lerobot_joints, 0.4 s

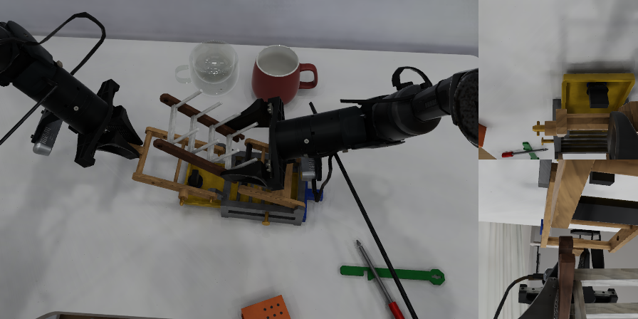R joints 16 146 -81 94 61 27, 384 14 127, 2 92 -40, -100 -1 -8, 80. L joints -1 133 -79 -44 49 -57, 396 173 106, -3 -53 -85, 100 -6 1, 14. Camera 8 -16 694, 54 3 -84, 5 -100 0
{"right_j1.pos": 15.9, "right_j2.pos": 146.3, "right_j3.pos": -81.1, "right_j4.pos": 94.1, "right_j5.pos": 60.6, "right_j6.pos": 27.3, "right_grip.pos": 80, "left_j1.pos": -0.9, "left_j2.pos": 133.0, "left_j3.pos": -79.3, "left_j4.pos": -43.9, "left_j5.pos": 48.8, "left_j6.pos": -56.6, "left_grip.pos": 14}

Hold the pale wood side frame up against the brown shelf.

{"right_j1.pos": 15.7, "right_j2.pos": 146.4, "right_j3.pos": -79.9, "right_j4.pos": 94.8, "right_j5.pos": 60.1, "right_j6.pos": 26.5, "right_grip.pos": 39, "left_j1.pos": -0.9, "left_j2.pos": 133.0, "left_j3.pos": -79.3, "left_j4.pos": -43.9, "left_j5.pos": 48.8, "left_j6.pos": -56.6, "left_grip.pos": 12}
